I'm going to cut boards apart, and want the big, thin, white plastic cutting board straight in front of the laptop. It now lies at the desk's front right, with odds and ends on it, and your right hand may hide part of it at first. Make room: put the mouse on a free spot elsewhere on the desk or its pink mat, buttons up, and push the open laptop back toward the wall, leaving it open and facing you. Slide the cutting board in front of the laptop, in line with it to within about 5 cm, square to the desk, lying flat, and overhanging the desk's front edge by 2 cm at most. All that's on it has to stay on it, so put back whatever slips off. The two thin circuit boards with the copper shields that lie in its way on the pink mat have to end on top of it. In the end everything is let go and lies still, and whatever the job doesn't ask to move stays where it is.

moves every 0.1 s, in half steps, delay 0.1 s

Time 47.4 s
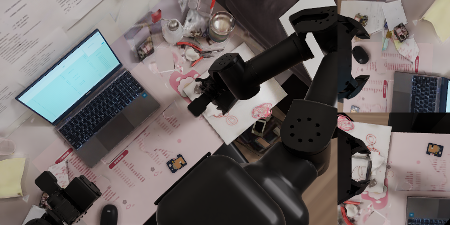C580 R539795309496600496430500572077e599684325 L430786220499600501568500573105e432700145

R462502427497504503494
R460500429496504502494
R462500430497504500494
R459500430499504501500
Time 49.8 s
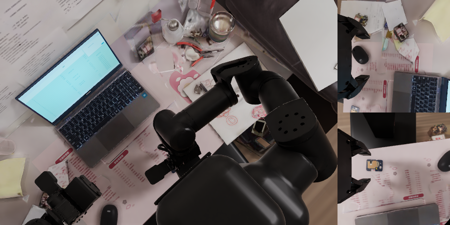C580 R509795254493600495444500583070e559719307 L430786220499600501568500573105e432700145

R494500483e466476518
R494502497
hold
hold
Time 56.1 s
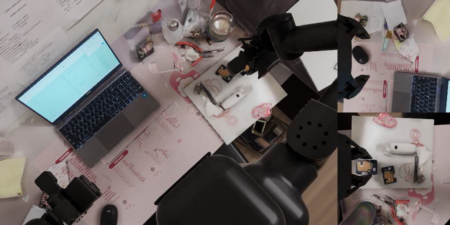C580 R575799346493600496438499579049e615672318 L430786220499600501568500573105e432700145

R503524494
R504518496
R503510497499498499520
R504504496499498499520
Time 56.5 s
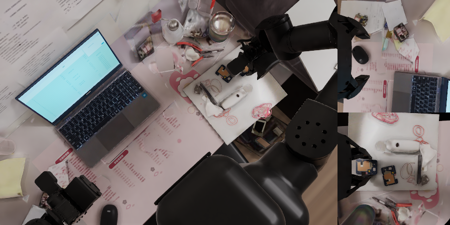C580 R575803346493600495438499578050e613674320 L430786220499600501568500573105e432700145

R501502496497500500517
R503502494499500499506
R503502497
R501502496
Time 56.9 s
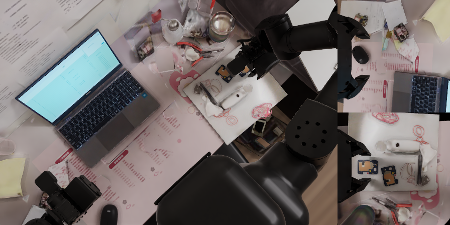C580 R575803346493600495438500578068e613674320 L430786220499600501568500573105e432700145

hold
hold
R501470499
R501436499
R495450509
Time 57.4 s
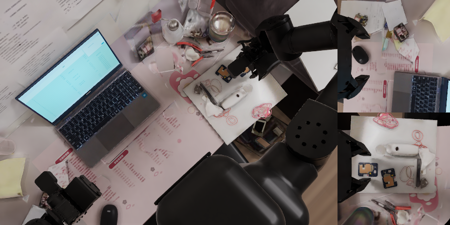C580 R577798344496600493437503578068e615673318 L430786220499600501569500573105e432700145

R487480510
R494496506
R497498503
R497498503
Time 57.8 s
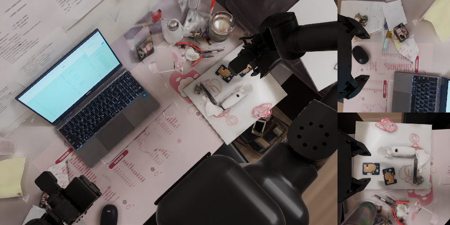C580 R576796345494600494438501578068e618671316 L430786220499600501569500573105e432700145

R497498503
R497498503
R499498504
hold
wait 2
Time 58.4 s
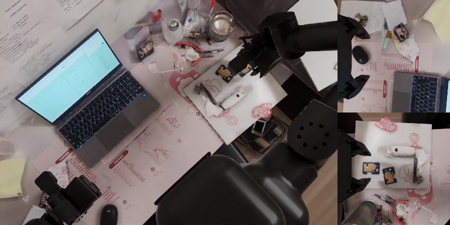C580 R575795345494600494438501578068e618670316 L430786220499600501569500573105e432700145

hold
R526506505508500491516
R550510509515502481516
R562514501515502478526
R564516497515502476518
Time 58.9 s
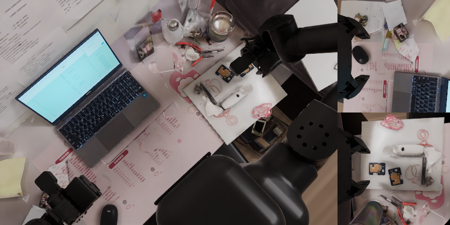C580 R583796348504600504438499579087e619670316 L430786220499600501569500573105e432700145

R539512493508502486512
R530512492505500489510
R537512499510500484506
R540512496508500486505
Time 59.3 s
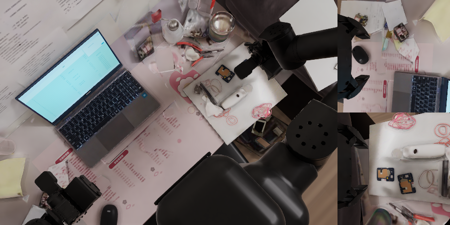C580 R591798349514598512440499580102e619671316 L430786220499600501569500573105e432700145

R521508492503498491500
R520508494503500491500
R518508495504500493500
R520508494504500493500
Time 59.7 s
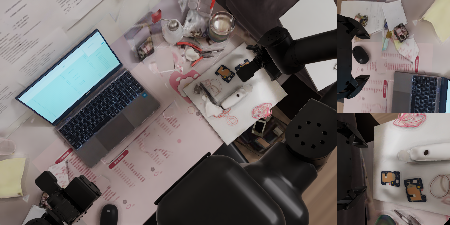C580 R596799350520597516440499580104e618672316 L430786220499600501569500573105e432700145

R517506494503500491500
R513506495501500493500
R513506495501498496500
R515506495503500494500
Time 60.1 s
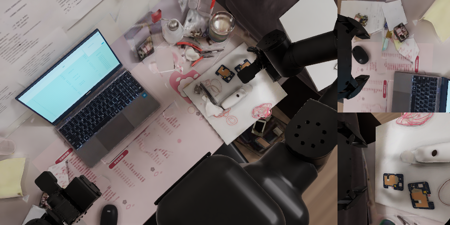C580 R599800350525595519440499580104e617672317 L430786220499600501569500573105e432700145

R515506495503500494500
R507506493
R504504493
R501504493
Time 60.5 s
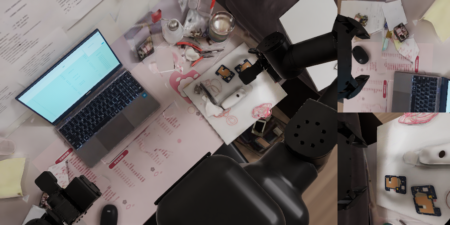C580 R601800350527594521440499580104e617673317 L430786220499600501569500573105e432700145

R500504494
R500504494
R503502494
R501502496
hold
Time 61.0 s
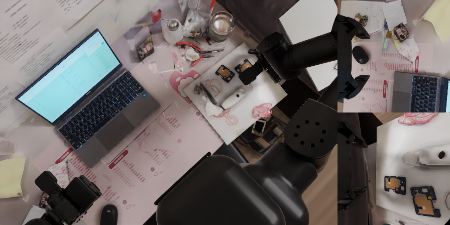C580 R601800350527594521440500580104e616674318 L430786220499600501569500573105e432700145

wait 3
R509522503
R514546505
R517546505
R514534505
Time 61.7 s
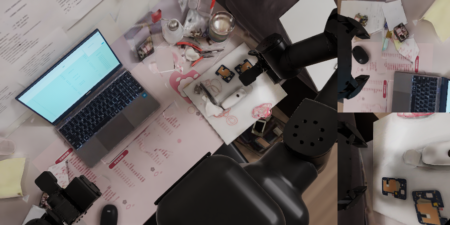C580 R602807351527594521440500580104e613676319 L430786220499600501569500573105e432700145

R509522503
R503516500
R490508493
R481502488
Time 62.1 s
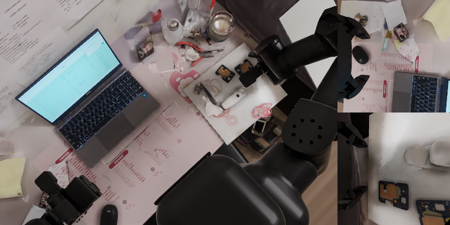C580 R603811350528594521440500580104e610679321 L430786220499600501569500573105e432700145

R468500478
R460500473
R444502466497496503500
R437502462496494507500
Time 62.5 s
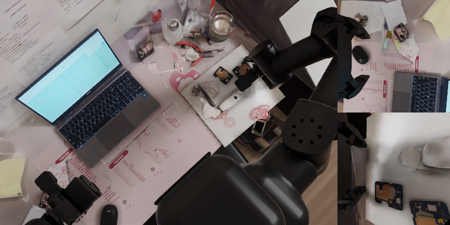C580 R597811345528594521440501580105e608680322 L430786220499600501569500573105e432700145

R437502459495496509500
R440502459495496509500
R438500460495494509500e496510499
R440500459493494510500e497512497
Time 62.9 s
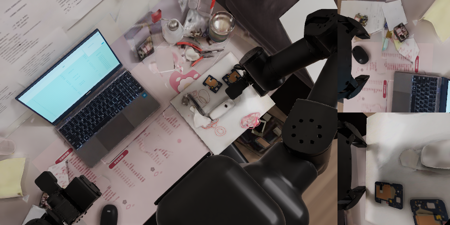C580 R586811337523596518437500578105e605681322 L430786220499600501569500573105e432700145

R441502457493496510500
R443502459493496507500
R437502459493494510500
R438502460493494510500
